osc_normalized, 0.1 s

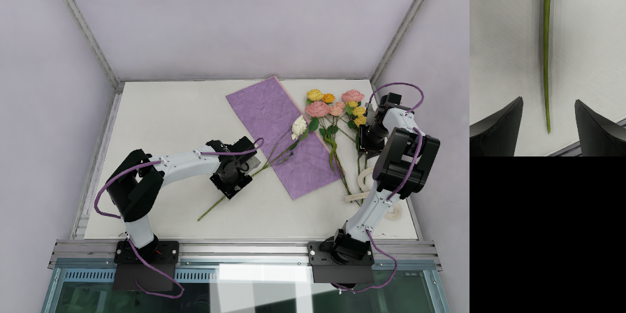R 341 -441 47, 17 -3 -98, 15 99 0, 25. L 196 59 54, 10 -11 -99, -74 -67 0, 53. Camera -172 7 950, 49 2 -87, 1 -100 -2

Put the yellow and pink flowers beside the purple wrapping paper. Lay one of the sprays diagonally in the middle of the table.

[0.000, 0.000, 0.000, 0.000, 0.000, 0.000, 0.39, 0.000, 0.000, 0.000, 0.000, 0.000, 0.000, -0.20]
